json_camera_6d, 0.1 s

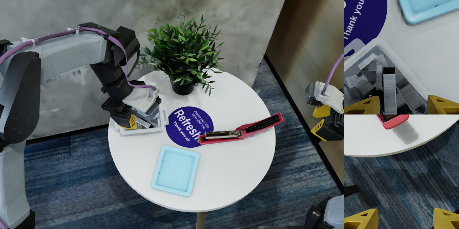R 350 19 741, -44 33 83, 32 -81 49, 42. L -86 11 778, 36 70 62, -54 70 -47, 36. Camera 718, 1 -54 -84
{"right": {"position": [0.350, 0.019, 0.741], "rotation": [-0.837, -0.485, -0.254, 0.322, -0.811, 0.489], "gripper": 0.042}, "left": {"position": [-0.086, 0.011, 0.778], "rotation": [0.759, 0.165, -0.630, -0.542, 0.695, -0.472], "gripper": 0.036}}

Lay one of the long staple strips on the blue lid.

{"right": {"position": [0.348, 0.025, 0.737], "rotation": [-0.831, -0.498, -0.247, 0.321, -0.793, 0.518], "gripper": 0.042}, "left": {"position": [-0.081, -0.004, 0.789], "rotation": [0.744, 0.197, -0.639, -0.543, 0.736, -0.405], "gripper": 0.035}}
